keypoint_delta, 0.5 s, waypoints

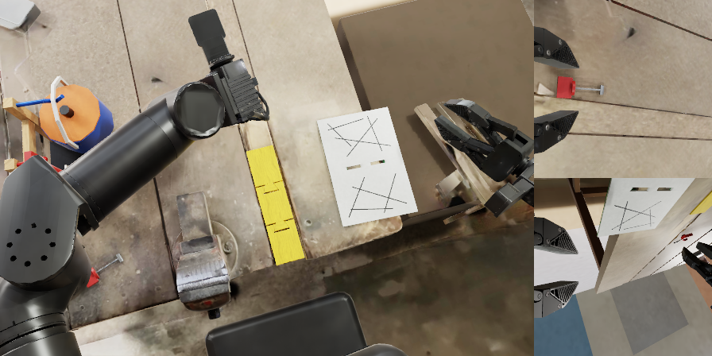R 350 804 337, -65 23 73, 16 -89 42, 37. L -89 830 390, -17 90 39, 92 0 39, 58. Camera 890, 0 97 25, 100 0 0

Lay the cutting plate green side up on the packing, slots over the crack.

R504552441497476509487476487 L501501499495500498504500501
